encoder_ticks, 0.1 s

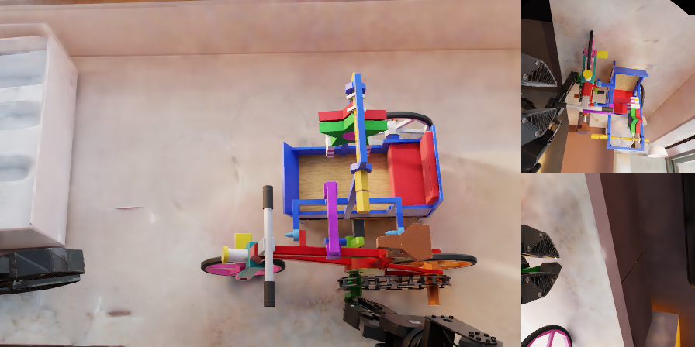R joints 4 -64 49 -134 85 -9 41, 245 -86 36, 39 42 -82, -2 89 45, 18. L joints -40 114 -59 -122 143 54 -20, 260 246 304, 22 -84 -49, 13 -47 87, 29. Camera 159 0 909, 32 6 -94, 2 -100 -6
2089,1323,2611,527,3016,1941,2520,18,1593,3340,1378,659,3670,2658,1818,29

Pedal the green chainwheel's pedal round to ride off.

2087,1327,2612,528,3017,1939,2524,13,1589,3347,1381,667,3666,2669,1809,30
